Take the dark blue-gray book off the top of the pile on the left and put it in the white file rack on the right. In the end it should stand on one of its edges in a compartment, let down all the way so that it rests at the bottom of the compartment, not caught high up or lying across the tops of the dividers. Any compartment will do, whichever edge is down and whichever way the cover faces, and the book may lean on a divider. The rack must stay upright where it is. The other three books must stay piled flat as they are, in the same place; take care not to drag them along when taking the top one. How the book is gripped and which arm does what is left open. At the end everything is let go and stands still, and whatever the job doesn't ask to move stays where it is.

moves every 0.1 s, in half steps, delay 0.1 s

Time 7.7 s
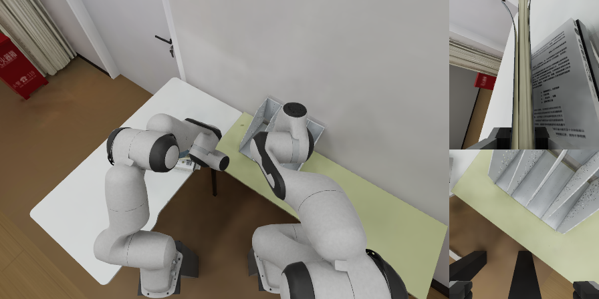C561 R547717365499600499600501502077e550632250 L448783411435552556557581491016e438654339

L500486482490500495490
L499486484492498495490
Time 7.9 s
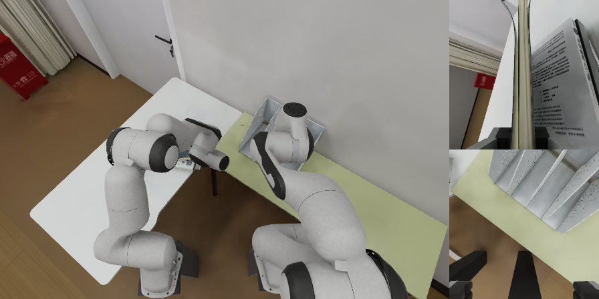C561 R547717365499600499600501502077e550632250 L448783410436553556558581490016e438653338

L497488488494498497490
L497492494
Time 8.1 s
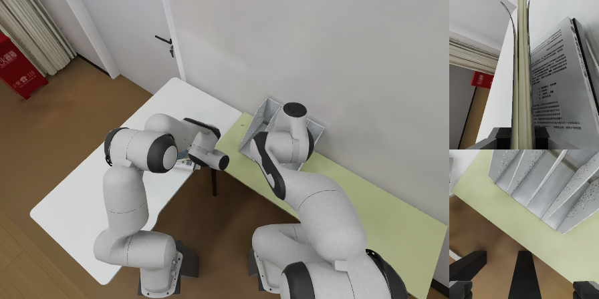C561 R547717365499600499600501502077e550632250 L448782409436555554559580489016e437652337

L498496500
hold
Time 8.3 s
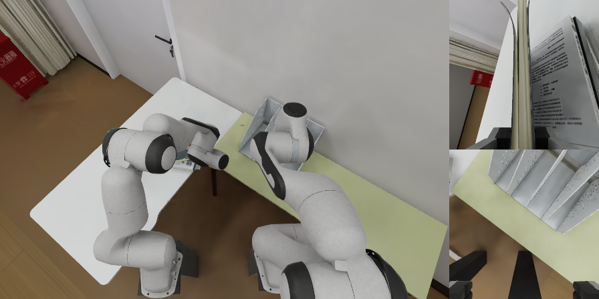C561 R547717365499600499600501502077e550632250 L448781408436555554560580488016e437651337

hold
L502502502
